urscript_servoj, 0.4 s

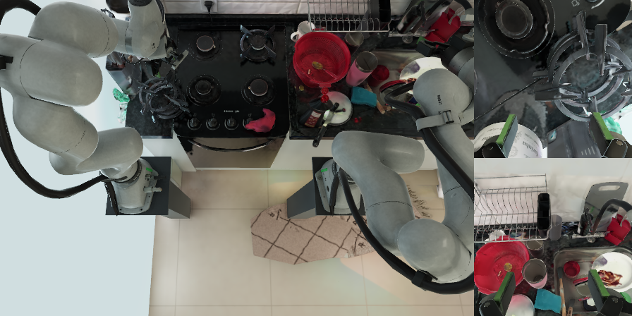R joints -7 -70 -42 -173 -11 158 -32, 352 -612 439, 84 0 -55, 0 -100 -1, 90. L joints 13 -2 -30 -148 -3 144 109, 417 289 171, -4 1 -100, -86 52 3, 91. Camera -249 9 1227, 27 -1 -96, 0 -100 1
servoj([-0.1209, -1.2169, -0.7287, -3.0126, -0.1918, 2.7624, -0.5512]) # right
rq_move(1) # right
servoj([0.2311, -0.0401, -0.5188, -2.5773, -0.0443, 2.5076, 1.9008]) # left
rq_move(0) # left

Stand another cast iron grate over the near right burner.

servoj([0.2362, -0.0461, -0.5139, -2.6226, -0.0394, 2.5790, 1.9110]) # left
